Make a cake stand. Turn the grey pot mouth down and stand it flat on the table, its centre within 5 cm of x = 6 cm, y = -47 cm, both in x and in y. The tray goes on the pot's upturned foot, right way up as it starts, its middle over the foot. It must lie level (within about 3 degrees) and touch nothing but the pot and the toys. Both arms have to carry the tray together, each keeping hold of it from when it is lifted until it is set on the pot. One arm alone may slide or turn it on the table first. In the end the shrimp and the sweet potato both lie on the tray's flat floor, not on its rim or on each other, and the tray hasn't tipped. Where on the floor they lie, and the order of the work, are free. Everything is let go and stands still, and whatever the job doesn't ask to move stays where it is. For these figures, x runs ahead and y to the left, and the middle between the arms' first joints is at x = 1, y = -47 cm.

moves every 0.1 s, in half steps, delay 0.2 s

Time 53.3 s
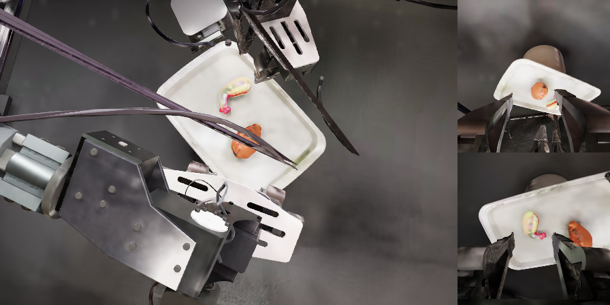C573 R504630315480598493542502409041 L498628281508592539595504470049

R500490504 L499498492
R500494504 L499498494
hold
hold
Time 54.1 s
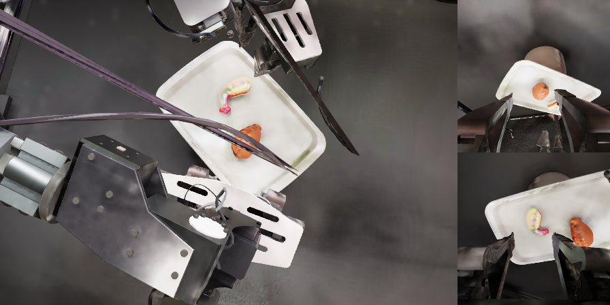C573 R504627316479597494542503409041 L498628280509592539595503470049

hold
hold
hold
hold
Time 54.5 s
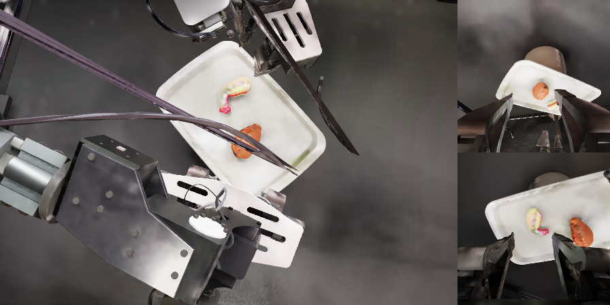C573 R504627316479597494542503409041 L498628280509592539595503470049

hold
hold
hold
hold
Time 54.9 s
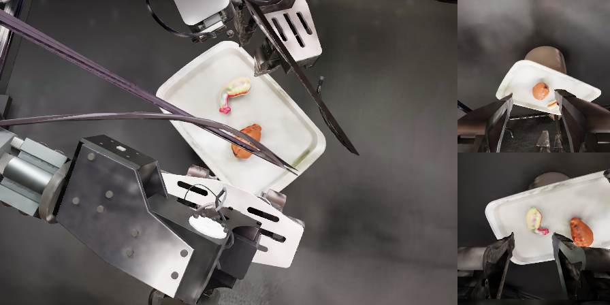C573 R504627316479597494542503409041 L498628280509592539595503470049

done
